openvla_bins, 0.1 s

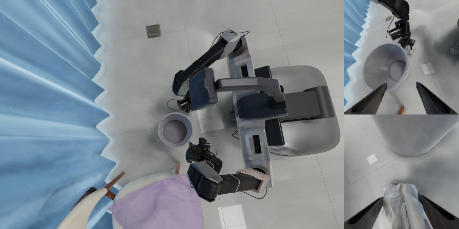R 121 -46 1260, -7 32 94, -93 -37 6, 61. L 132 166 951, -20 -27 94, 97 5 22, 54. Camera 1298, 0 -15 -99

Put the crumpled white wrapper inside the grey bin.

128 128 128 129 127 128 56 128 128 128 128 128 128 149
